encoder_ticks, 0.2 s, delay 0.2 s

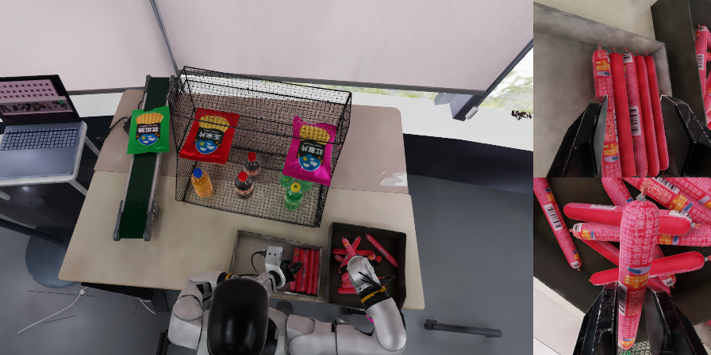R joints 46 -103 -48 -25 -106 -67 -6, 212 -324 92, 35 -19 -92, -44 83 -34, 16. L joints -42 10 -72 -23 -89 -5 72, 206 -131 66, 56 -58 -59, -20 -79 58, 38. Camera -10 -43 1113, 44 1 -90, 5 -100 1
2577,877,1499,1766,837,1291,1981,16,1573,2164,1227,1784,1032,1996,2864,38

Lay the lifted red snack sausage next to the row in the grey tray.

2577,877,1499,1767,837,1291,1981,0,1568,2165,1233,1781,1030,1998,2858,38
